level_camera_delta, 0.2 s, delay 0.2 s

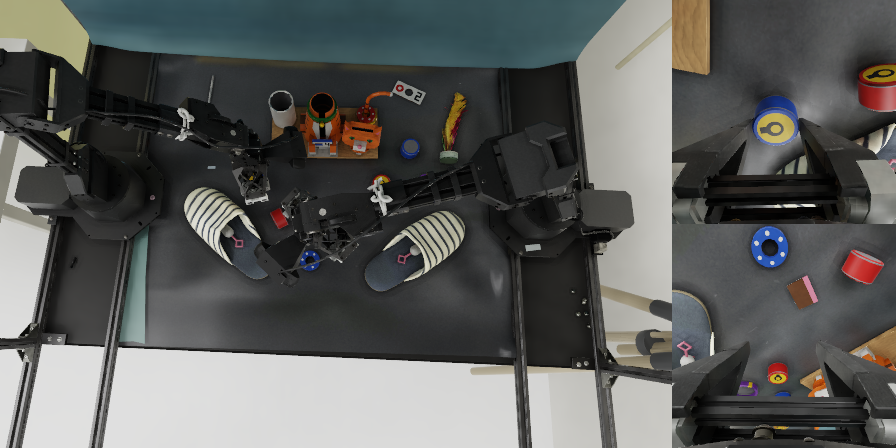R -17 816 189, 5 99 14, -73 -6 68, 62. L -170 907 320, -1 100 -1, 22 -1 -98, 41. Camera 943, 1 97 23, 100 -1 0

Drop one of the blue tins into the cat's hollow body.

R476519451506483488501 L525447519501499497488
